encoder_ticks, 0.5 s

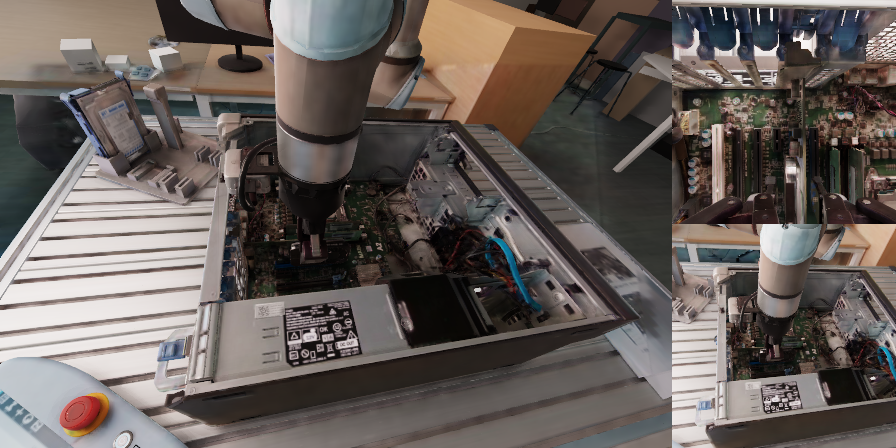R joints 61 -81 120 -126 -91 -117, 459 -114 82, -7 0 -100, -100 2 7, 30. Camera 693 -158 410, -63 23 -75, 20 97 13
2745,1122,3408,616,1010,716,30

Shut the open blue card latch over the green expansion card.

2746,1105,3392,650,1010,717,31
